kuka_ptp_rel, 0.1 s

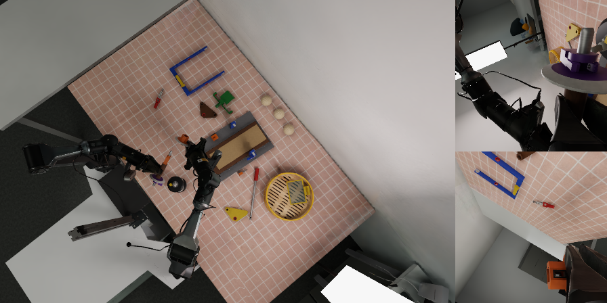R joints 32 108 -98 49 57 75, 347 72 248, 9 79 -60, -85 -26 -47, 7. L joints -18 60 -17 70 -51 63, 187 67 216, 39 -90 -17, 28 29 -91, 20. Camera 341 -178 1400, 9 11 -99, 78 -63 0

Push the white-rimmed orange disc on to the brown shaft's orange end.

R: PTP_REL {A1 0.16, A2 -0.31, A3 0.49, A4 0.44, A5 0.03, A6 -0.09}
R: GRIP(0.0)
L: PTP_REL {A1 0.25, A2 0.08, A3 -0.05, A4 0.26, A5 -0.17, A6 0.08}
L: GRIP(0.0)
